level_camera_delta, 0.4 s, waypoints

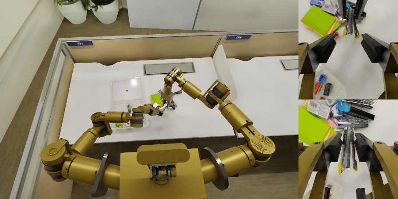R 131 1186 575, 5 100 5, 78 0 -63, 25. L 68 1146 513, 37 85 38, 75 -3 -66, 50. Camera 1266, 0 89 47, 100 1 0

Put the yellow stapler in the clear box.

R500500500500500500475 L515494499503499499502
